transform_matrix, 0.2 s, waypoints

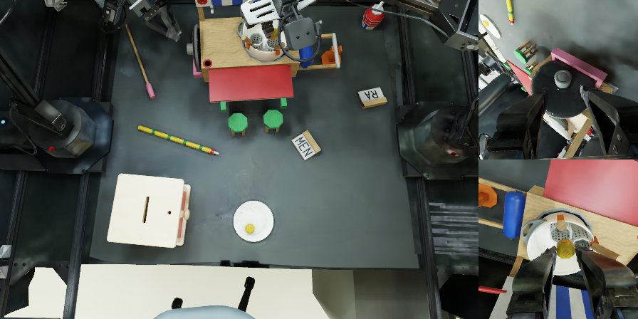R 196 -36 196, 1 -1 -100, -40 91 -1, 22. L 235 196 127, -52 -54 -66, 77 5 -64, 39. Camera -239 26 818, 22 1 -97, 2 -100 -1
right matrix: -0.915 -0.403 0.013 0.196 -0.404 0.915 -0.005 -0.036 -0.010 -0.010 -1.000 0.196; gripper: 0.022
left matrix: -0.373 0.769 -0.519 0.235 0.843 0.046 -0.537 0.196 -0.389 -0.638 -0.665 0.127; gripper: 0.039

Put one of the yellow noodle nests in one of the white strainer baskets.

right matrix: -0.919 -0.393 0.015 0.199 -0.393 0.919 0.007 -0.039 -0.017 0.000 -1.000 0.193; gripper: 0.011
left matrix: -0.374 0.772 -0.514 0.235 0.841 0.048 -0.539 0.196 -0.391 -0.634 -0.667 0.127
